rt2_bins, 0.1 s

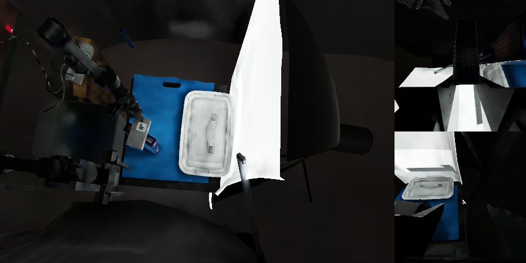R 346 -259 278, 77 -3 -64, -3 -100 0, 86. L 362 -24 218, 69 -72 1, -1 -2 -100, 28. Camera 609 -286 1408, -2 20 -98, 99 11 0

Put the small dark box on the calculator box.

0 128 128 128 128 128 128 0 129 129 128 128 128 128 193
